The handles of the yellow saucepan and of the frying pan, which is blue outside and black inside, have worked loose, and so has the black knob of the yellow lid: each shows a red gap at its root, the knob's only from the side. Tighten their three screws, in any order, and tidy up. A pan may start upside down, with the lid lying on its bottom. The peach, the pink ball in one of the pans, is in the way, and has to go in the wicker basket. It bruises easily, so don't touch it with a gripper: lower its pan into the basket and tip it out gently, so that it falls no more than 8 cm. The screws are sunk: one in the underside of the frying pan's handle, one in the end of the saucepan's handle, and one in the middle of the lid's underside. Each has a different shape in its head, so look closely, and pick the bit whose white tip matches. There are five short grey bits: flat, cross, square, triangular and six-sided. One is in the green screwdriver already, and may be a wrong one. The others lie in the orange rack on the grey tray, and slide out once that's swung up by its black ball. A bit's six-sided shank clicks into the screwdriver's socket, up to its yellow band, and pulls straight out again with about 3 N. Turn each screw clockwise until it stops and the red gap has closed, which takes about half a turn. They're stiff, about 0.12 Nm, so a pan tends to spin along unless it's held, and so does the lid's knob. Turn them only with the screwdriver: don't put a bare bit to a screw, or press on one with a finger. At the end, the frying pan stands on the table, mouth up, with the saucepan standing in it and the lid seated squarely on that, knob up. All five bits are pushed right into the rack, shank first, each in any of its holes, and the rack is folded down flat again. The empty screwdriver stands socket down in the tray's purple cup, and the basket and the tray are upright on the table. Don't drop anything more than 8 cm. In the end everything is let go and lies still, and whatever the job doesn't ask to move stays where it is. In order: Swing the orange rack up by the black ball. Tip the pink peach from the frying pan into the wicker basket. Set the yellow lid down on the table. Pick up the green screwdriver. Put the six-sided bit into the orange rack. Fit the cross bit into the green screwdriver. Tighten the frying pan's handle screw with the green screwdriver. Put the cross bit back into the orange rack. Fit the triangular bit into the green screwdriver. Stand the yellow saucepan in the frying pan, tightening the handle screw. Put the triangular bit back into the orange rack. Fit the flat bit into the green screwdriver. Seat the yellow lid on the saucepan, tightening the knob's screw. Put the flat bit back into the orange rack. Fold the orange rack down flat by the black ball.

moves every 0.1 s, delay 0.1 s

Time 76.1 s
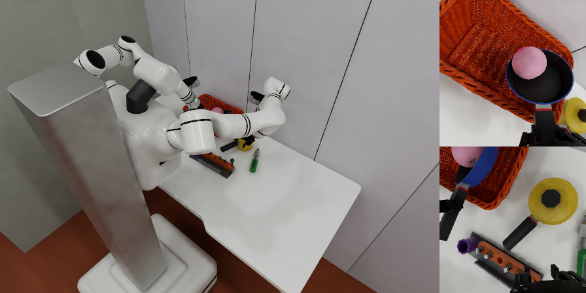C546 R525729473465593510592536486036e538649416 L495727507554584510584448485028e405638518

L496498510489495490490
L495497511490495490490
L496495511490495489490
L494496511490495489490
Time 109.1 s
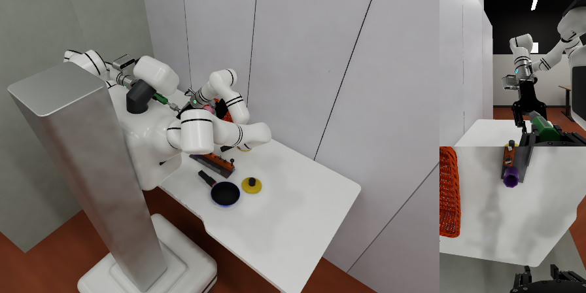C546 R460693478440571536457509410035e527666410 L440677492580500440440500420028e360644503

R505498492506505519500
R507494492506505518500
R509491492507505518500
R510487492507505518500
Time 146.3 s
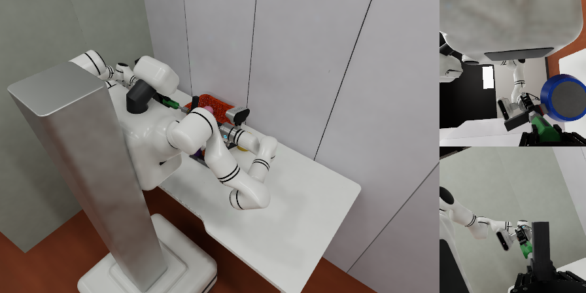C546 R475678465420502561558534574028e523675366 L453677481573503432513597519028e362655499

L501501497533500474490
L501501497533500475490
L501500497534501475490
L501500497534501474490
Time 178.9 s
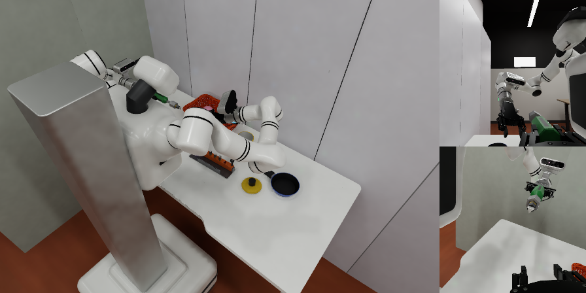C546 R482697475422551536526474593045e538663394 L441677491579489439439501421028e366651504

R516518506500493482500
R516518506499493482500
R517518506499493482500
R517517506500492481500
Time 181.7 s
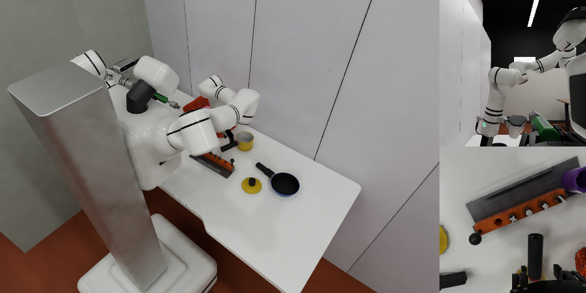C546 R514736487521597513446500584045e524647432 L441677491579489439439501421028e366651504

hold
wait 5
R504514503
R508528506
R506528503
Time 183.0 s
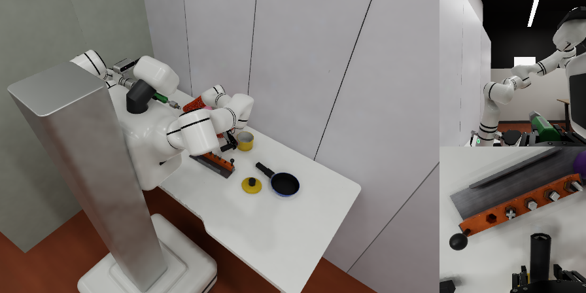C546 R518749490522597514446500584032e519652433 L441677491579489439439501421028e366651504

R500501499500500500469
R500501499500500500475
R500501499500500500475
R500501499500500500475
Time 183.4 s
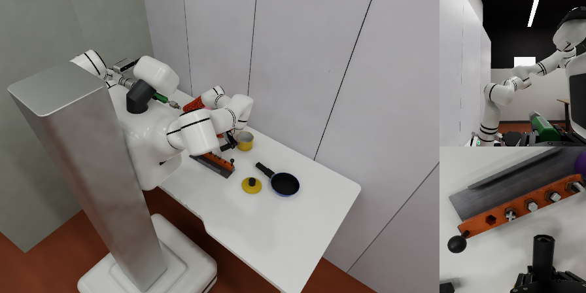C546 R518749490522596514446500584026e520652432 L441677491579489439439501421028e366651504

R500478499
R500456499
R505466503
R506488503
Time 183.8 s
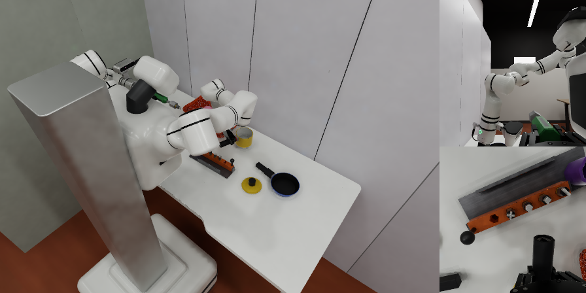C546 R517738490522597514446500584026e522649433 L441677491579489439439501421028e366651504

R502498500
R501498501
R501498501
R501498501
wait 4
R500488491500505500490 L504499497
R500476482500511500490 L508499494501500499490
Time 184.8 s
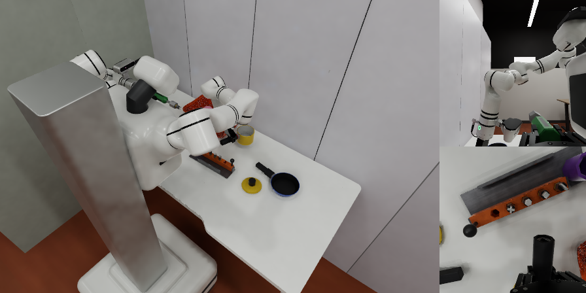C546 R517736488522597513449500586026e524647432 L441677491578489439439501421028e366651504

R502475482499511500490 L508500495
R503475481499511500490 L504500498
R501472480500513500490
R502475481500511499490
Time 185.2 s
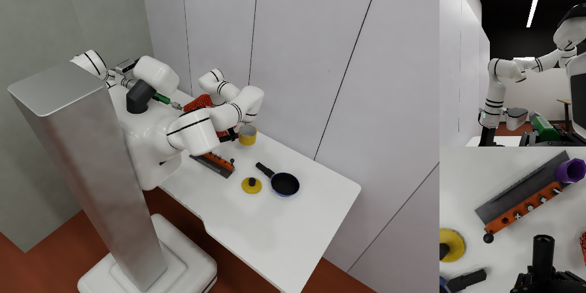C546 R517724479524597508468500595026e528643431 L443677489578489439439501421028e365650504

R501475482500511499490
R500472480500512500490
R500474482500510500490
R499475482500512499490
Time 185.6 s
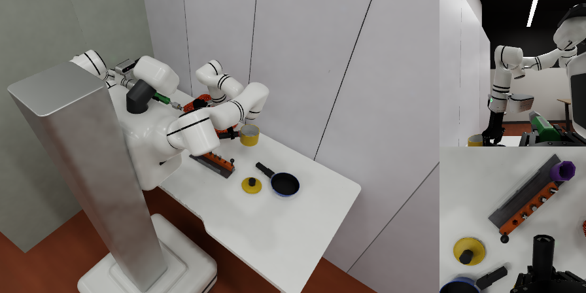C546 R517713471526597504486500599026e529639431 L443677489578489439439502421028e365650504

R495473482500514499490
R495479487499509500490
R492479487499510500490
R487474485500515500490e496477508
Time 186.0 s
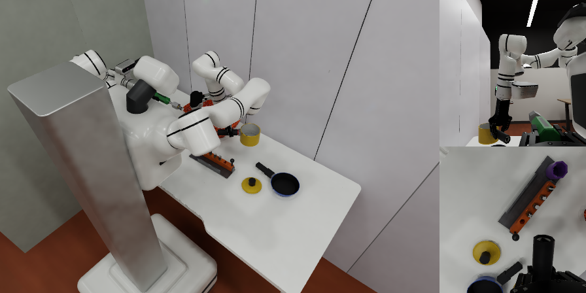C546 R515704465526596499502500600026e529635432 L443677489578489439439502421028e365650504

R489481490500509500490e498475506
R488481493500509499490
R481477491500515499490
R483484494500509500490
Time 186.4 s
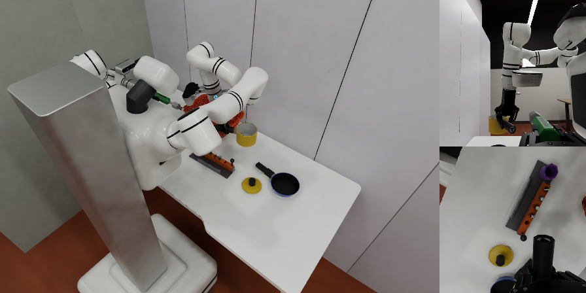C546 R509695461526596494523500597026e526627436 L443677489578489439439502421028e365650504

R481486494499508500490e490477507
R476482492499514500490e486470509
R481484498501509500490
R482486497500508500490
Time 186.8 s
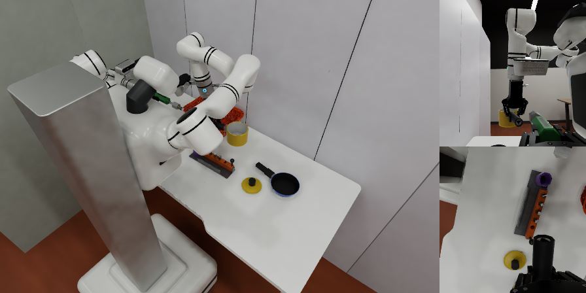C546 R501689459525596490536500593026e521619439 L443677489578489439439502421028e365650504

R479485495499511500490
R478486496499509500490e485475504
R488493497500505500490e492475499
R491492500501505500490
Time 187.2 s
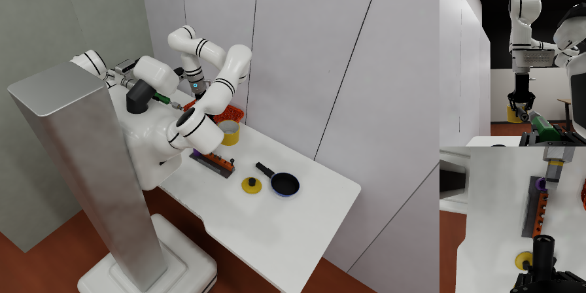C546 R494685457524596487548500588026e516613441 L443677489578489439439502421028e365650504

R490492498500506500490
R489493498500505500490
R491494498499503500490e493484499
R493496498499503500490e494482497
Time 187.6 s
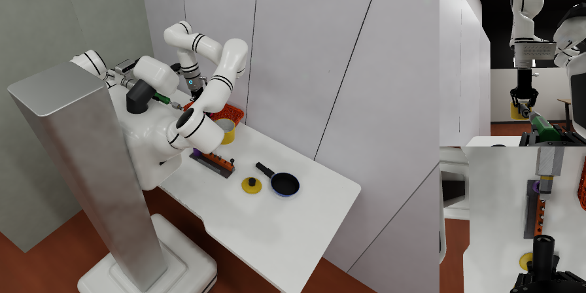C546 R490682456523596484555501584026e514608441 L443677489578489439439502421028e365650504

R493494500501503500490
R494495499500503500490
R494496499500503501490
R494497499500503500490
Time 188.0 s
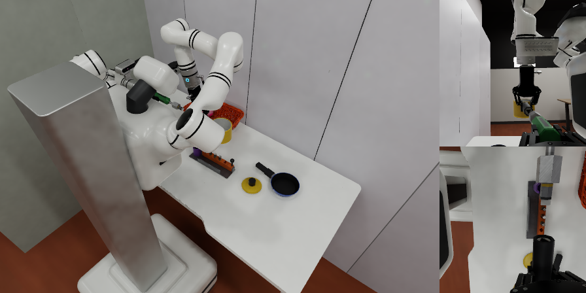C546 R488680456522596484558500581026e511604440 L443677489578489439439502421028e365650504

R496498499e496491498
R498500499e498492498
hold
hold
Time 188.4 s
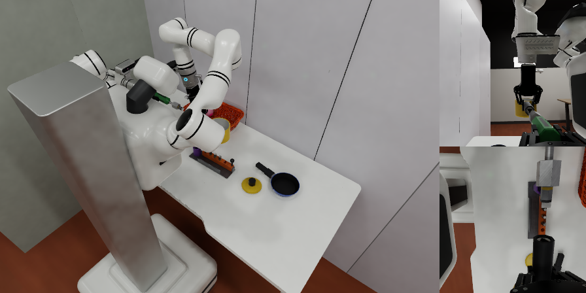C546 R487679456522596484560500580026e510602440 L443677489578489439439502421028e364650504

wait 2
L508500493
L515500487
L512500489499500501490
L509500492
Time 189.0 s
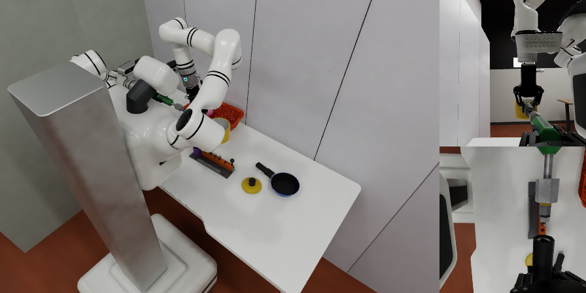C546 R487680456522596484559500580026e510602440 L448676486578489439439502421028e363650503

L509501493
L508501494
L506501494
L506501494
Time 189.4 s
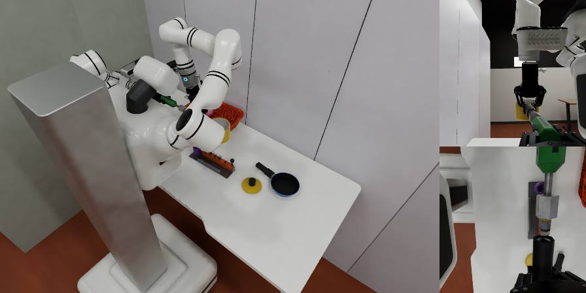C546 R487680456522596484559500580026e510602440 L451676483579489439439502421028e363650503

L505501495
L504501496
L504501496
L505501495
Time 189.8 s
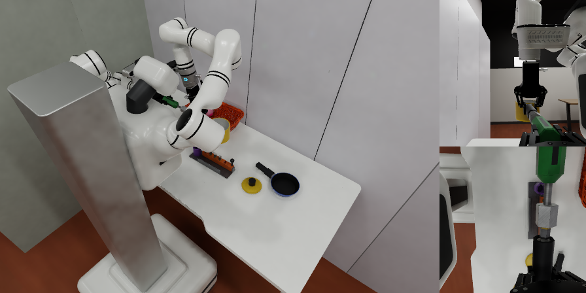C546 R487680456522596484559500580026e510602440 L453676482579489439439502421028e362650503

L503501496
L501501498
hold
hold
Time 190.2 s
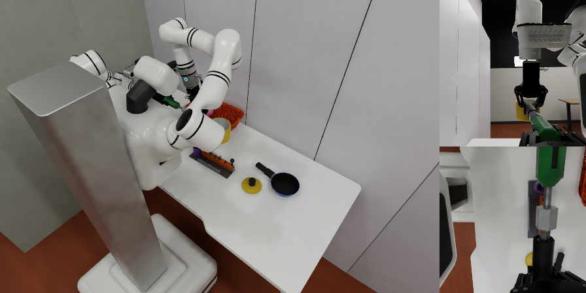C546 R487679456523596483560500580026e510602440 L454677481579490439439501421028e363650503

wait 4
L500499498515501488490
L499500498530501477490
L500500498534501474490
L500500498534500474490
L500501498534500474490
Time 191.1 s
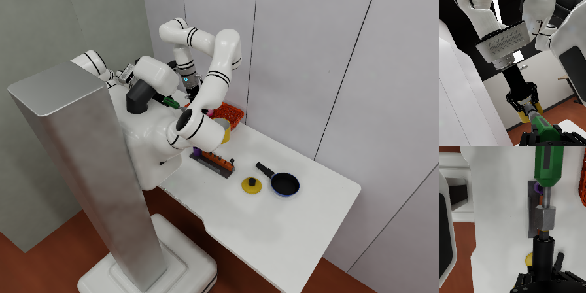C546 R487679456523596483560500580026e510602440 L453677481575492434451559436028e364652502

L500501498533500474490
L500501498533500475490
L500501498534500474490
L500501499534501474490
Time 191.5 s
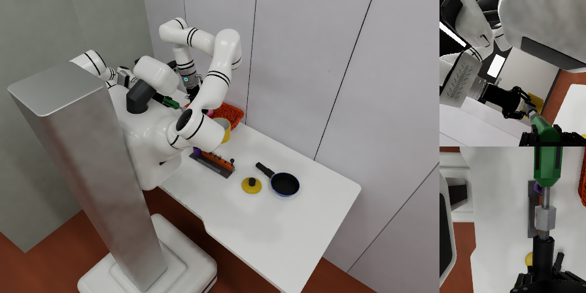C546 R487679456523596483560500580026e510602440 L453677481573498432483596479028e364654501

L500501499534500475490
L501501499534500474490
L500501499534500474490
L501501499534500474490
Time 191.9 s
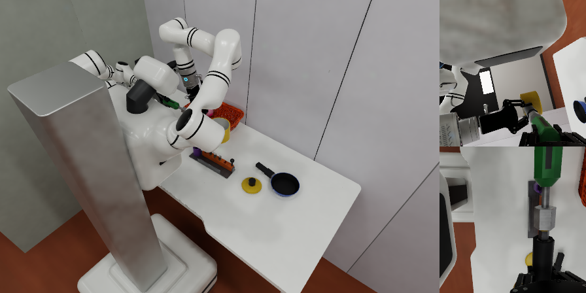C546 R487679456523596483560500580026e510602440 L453678481573505432522592531028e362655498

L501501499533500474490
L501500499533500474490
L501500500534500474490
L501500500534500474490
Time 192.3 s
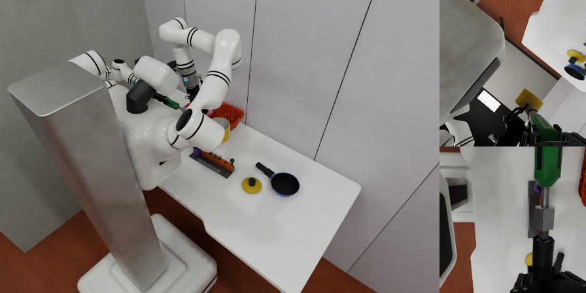C546 R487679456523596483560500580026e510602440 L453678481577511437554542573028e359659493

L501500499533500474490
L501500499524500481490
L501500499516500487490
L501499499514500488490
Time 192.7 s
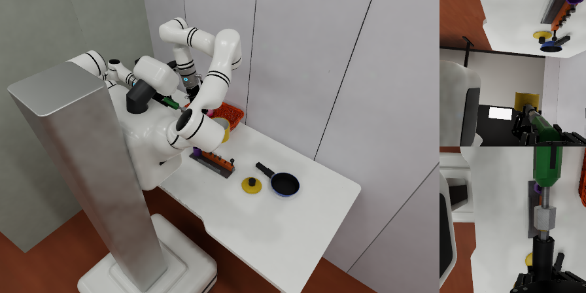C546 R487679456523596483560500580026e510602440 L453678481580511440560503580028e358662488

L501499499514500489490
L501499499508500494490
L501499499502500498490
hold
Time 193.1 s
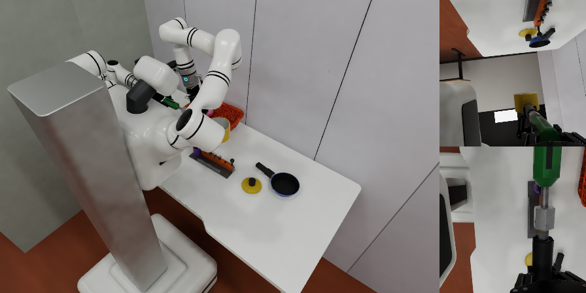C546 R487679456523596484560500580026e510602440 L453678481581511442559488580028e358663486

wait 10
L500499499495500503490
L500499499490500507490
L496499503493501505490
L491499507
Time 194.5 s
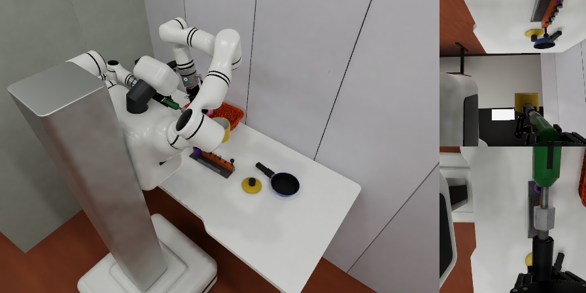C546 R486680456521596484559500580026e510602440 L452678482580511441560499580028e358662487

R502499499 L487499510
R505499497 L487499511
R503499498 L489499510
R502500499 L491499508
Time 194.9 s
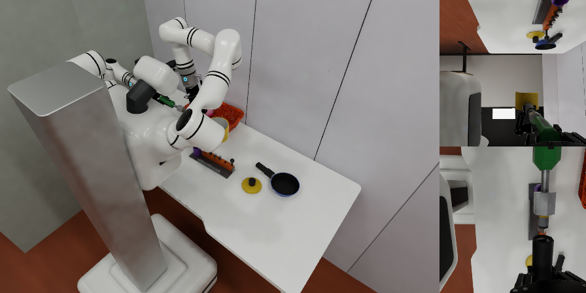C546 R486679456522596484559500580026e510602440 L448678485579511440560500580028e358660489

L493499506
L494499505
L495499506
L495499506
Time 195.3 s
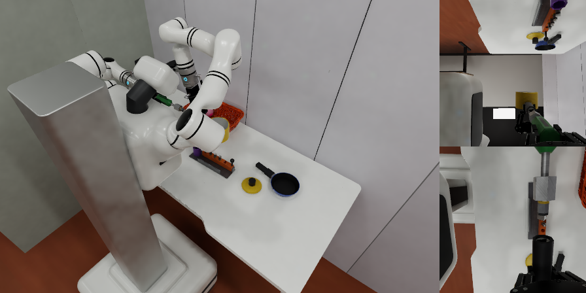C546 R487679456522596484559500580026e510602440 L445678487579511440560500580028e357659490

L495499505
L495500504
L498500503
L500499502
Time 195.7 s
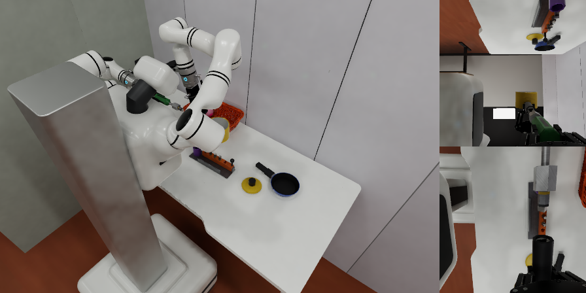C546 R487679456522596484560500580026e511602440 L443678488579511440560500580028e357659491

hold
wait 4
R512508499500501500490 L500500500490499507490
R525517497 L499500500480499515490
R530520497500503501490 L499500500479500516490
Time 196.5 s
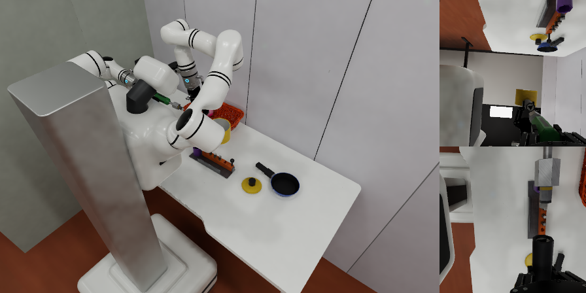C546 R491683455523596484560500580026e514604439 L443678488579510440558518579028e358658492

R528520497500503501490 L500499500479501516490
R529520497 L500499499478501517490
R528520497500502500490 L499499499479501516490
R529520497500503500490 L499500499479501516490
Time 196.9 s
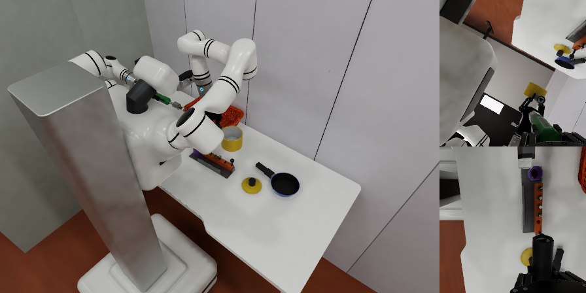C546 R503691454522596483562500579026e524609435 L443678488576509436549556567028e359655496

R529521497500503501490 L500500499478500517490
R528520497500503501490 L500499499479500516490
R529520496 L499499499479501516490
R529520496500503500490 L499499499478501517490
